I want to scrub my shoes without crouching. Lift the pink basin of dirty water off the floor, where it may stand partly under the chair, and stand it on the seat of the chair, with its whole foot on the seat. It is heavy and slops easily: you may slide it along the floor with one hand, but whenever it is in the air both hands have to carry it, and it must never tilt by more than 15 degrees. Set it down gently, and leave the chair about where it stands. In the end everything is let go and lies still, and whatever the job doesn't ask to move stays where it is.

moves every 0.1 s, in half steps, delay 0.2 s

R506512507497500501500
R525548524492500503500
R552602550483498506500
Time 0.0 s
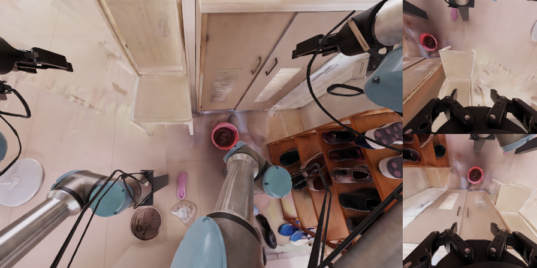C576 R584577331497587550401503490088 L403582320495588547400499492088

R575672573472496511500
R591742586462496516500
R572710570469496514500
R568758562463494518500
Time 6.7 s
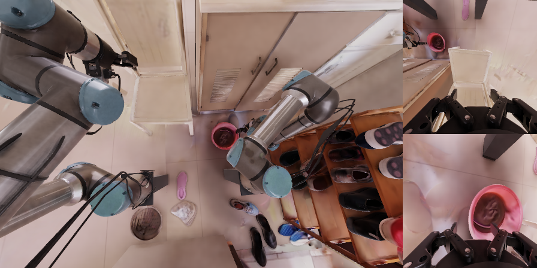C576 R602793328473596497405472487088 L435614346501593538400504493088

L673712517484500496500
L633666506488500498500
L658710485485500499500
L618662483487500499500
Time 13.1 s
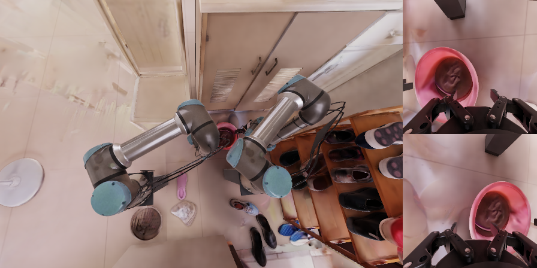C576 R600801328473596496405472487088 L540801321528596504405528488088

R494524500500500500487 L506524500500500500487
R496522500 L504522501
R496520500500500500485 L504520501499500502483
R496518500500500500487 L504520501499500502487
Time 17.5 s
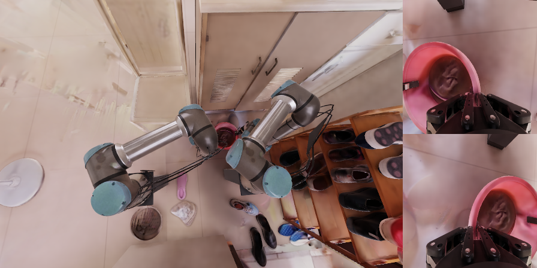C576 R597811328472596496405472487007 L543810321527596503405528488007

R500456506 L497458503
R499454508 L497456503
R499454508 L495456502500498500494
R497454507 L495454502
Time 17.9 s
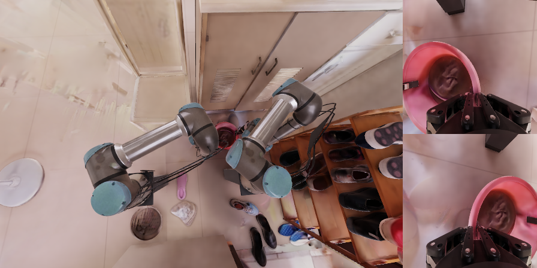C576 R597807328472596495405472487007 L542807321527596503405527488007

R496454509 L495454502
R496454509503498499493 L492454503
R495452509 L492454503500496500494
R495452509 L492454503
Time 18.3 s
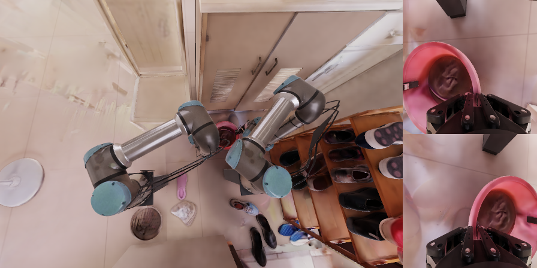C576 R596802328472596495405472487007 L541802321527596503405527487007

R495454509 L492454503
R496464509 L494466504
R499474508 L496476505
R500484506 L499484504
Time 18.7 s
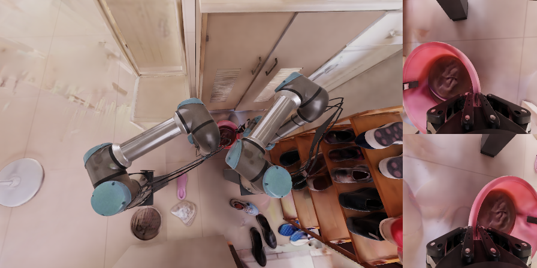C576 R595797329472596496405472486007 L540797321527596504405527486007

R502490505 L499490504
R502492505 L499494502
R502494505 L501496503
R502496505 L501496503
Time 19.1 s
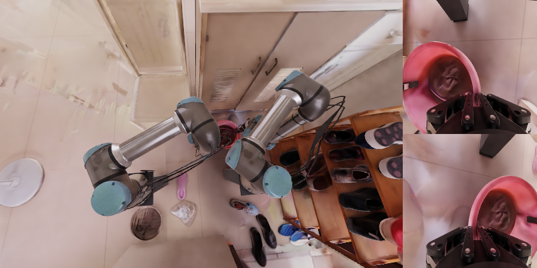C576 R595795329472596496405472486007 L540795321527596504405527486007

R503496503 L501496503
R503496503 L501496503
R505496504 L501496503
R505496504 L501496503
R505496504 L501498503
R503498503
R503498503
R503498503
R503498503
R503498503
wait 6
R499488502 L497488501
R497476503500498500493 L493476502
R492466503 L491466501
R490458505 L489458502500498500494
R489454507 L487456501
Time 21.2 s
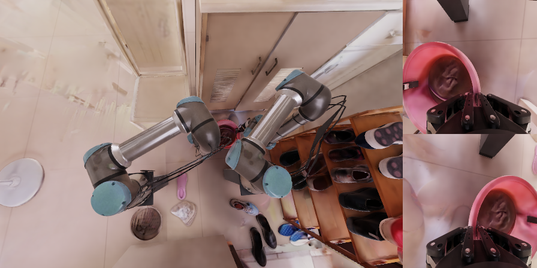C576 R595793329473596496405472486007 L540793321527596504405527486007

R489452507500498500493 L487454501
R487452506 L485452499
R487452506 L485454499500498500494
R487452506500496500493 L485454499
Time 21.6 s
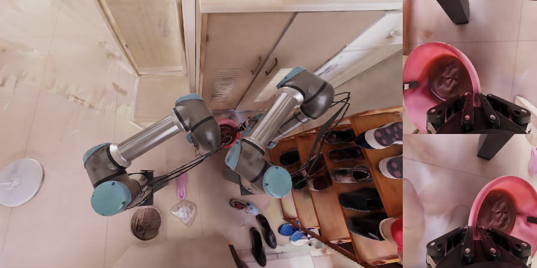C576 R593788330472596496405472485007 L539788321527596504405527485007

R487452506 L485454499500496500494
R487452506 L485452499
R486452503 L485452499
R486452503 L483452500
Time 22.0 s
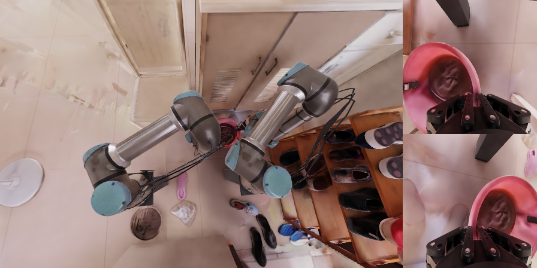C576 R592783330472596495405472484007 L537783321527596504405527484007

R486452503 L485452501
R486452503500498500493 L483454500500498500494
R486452503 L483454500
R486452503 L484454498
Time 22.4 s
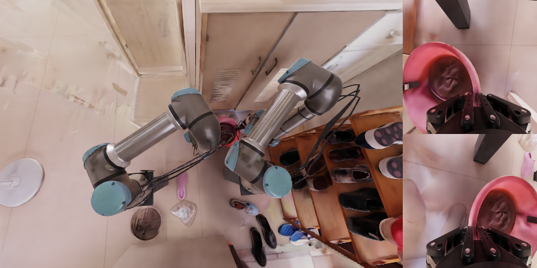C576 R590777331472596495405472483007 L535777321527596505405527483007

R484452503500496500493 L484452498500496500494
R484452503 L484452498
R484452503 L484454498
R484452503 L484454498
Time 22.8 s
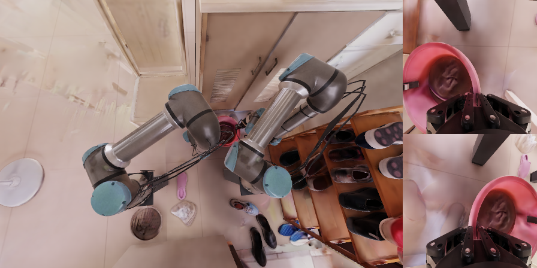C576 R588771331472596495406472482007 L533771321527596505405527483007

R484452503 L484454498
R484452503 L482454497
R484452503501498498493 L482452497500498500494
R484452503 L482452497
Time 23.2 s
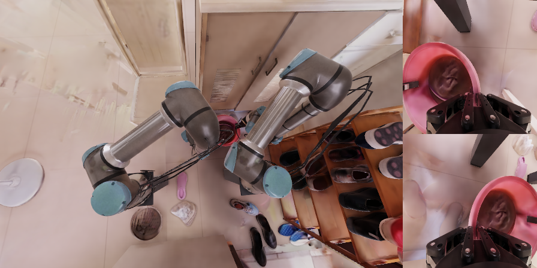C576 R586766331473596494406472481007 L532766320527596505406527481007

R484454503 L482454495
R485454501500498500493 L482454495500496500494
R485454501 L482454495
R483452500500496500493 L482454495
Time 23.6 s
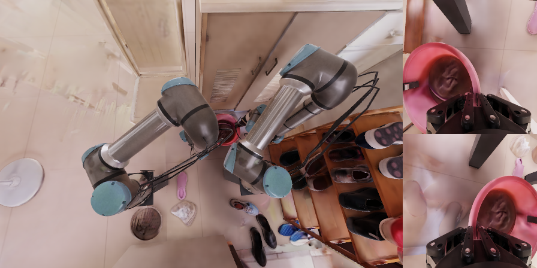C576 R584760331473596494406472481007 L530760320527596505406528481007

R483452500 L482454497
R483452500 L482454497
R483454500 L482454497500498500494
R483454500 L482454495
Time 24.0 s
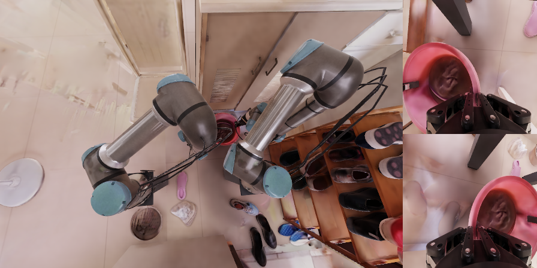C576 R582755331473596494406472480007 L528755319527596506406528480007

R483454500 L481454495
R481454499500498500493 L481454495500496500494
R481452499 L481454493
R482452497 L481454493
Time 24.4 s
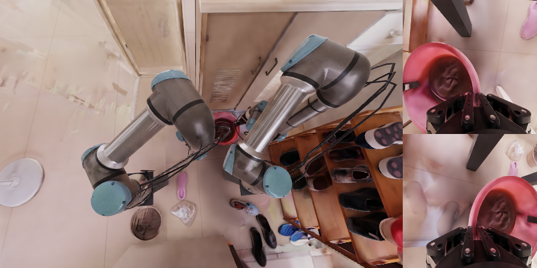C576 R580749331473596494406472479007 L526749319527596506406528479007

R484454498500498500493 L481454493
R482454497 L481454493
R482454497500496500493 L481454493500498500493
R482454497 L481454493
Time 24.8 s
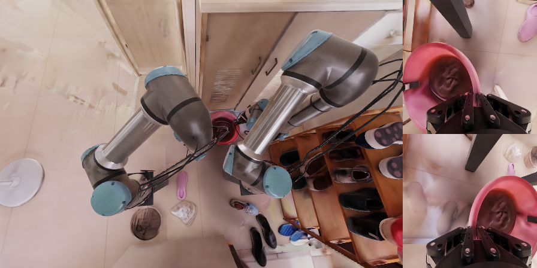C576 R578744331473596494406472478007 L524744318527596506407528478007

R482454497 L481454493500496500493
R482454497 L481454493
R482454497 L481456493
R482454497 L481456493
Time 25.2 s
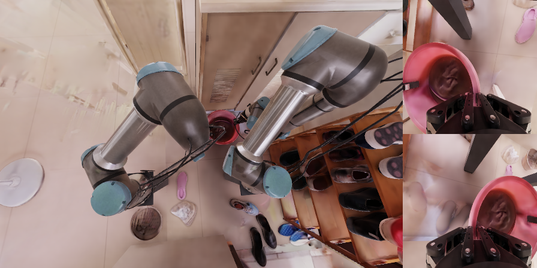C576 R575738331473596493407472477007 L521738317527596506407528477007

R480454497500498500493 L481456493
R480454497 L479454492
R480454497 L479454492499498502493
R481454495 L479454492
